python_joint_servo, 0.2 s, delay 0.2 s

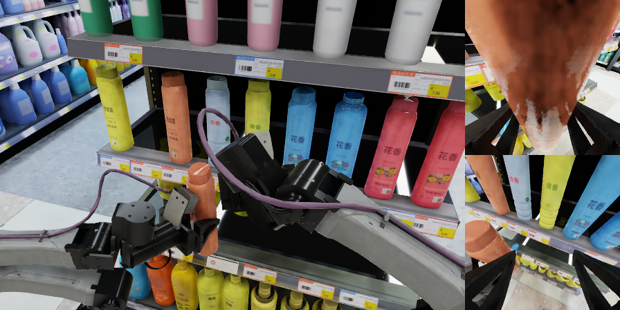R joints 76 56 75 -61 50 28, 177 -43 372, 85 29 -43, 37 -92 11, 84. L joints -69 18 18 -10 -41 -8, 177 70 244, 87 -47 -14, -47 -88 1, 59. Camera -325 -160 765, 80 26 -55, 31 -95 0
right.servo_j([1.333, 0.984, 1.307, -1.056, 0.867, 0.480])
right.gripper.move(0.084)
left.servo_j([-1.213, 0.315, 0.306, -0.169, -0.713, -0.132])
left.gripper.move(0.059)

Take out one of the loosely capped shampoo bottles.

right.servo_j([1.249, 0.904, 1.161, -0.789, 0.964, 0.357])
right.gripper.move(0.085)
left.servo_j([-1.046, 0.226, 0.481, -0.450, -0.627, -0.116])
left.gripper.move(0.019)
